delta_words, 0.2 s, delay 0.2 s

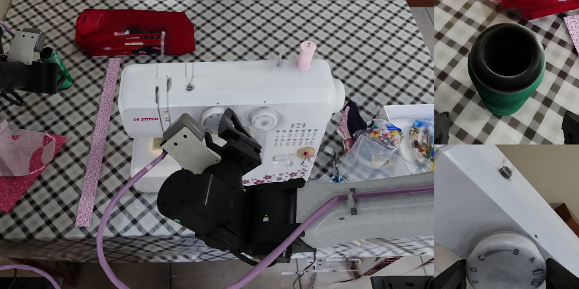R 3 465 311, -6 15 99, 67 -72 15, 53. L -401 635 571, 16 72 67, 98 -2 -21, 77. Camera 712, 0 86 51, 100 -1 0

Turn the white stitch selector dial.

R right 1 up 1 tipleft 4 close 5 L right 2 up 1 away 26 tipaway 3 ccw 1 tipleft 1 close 1
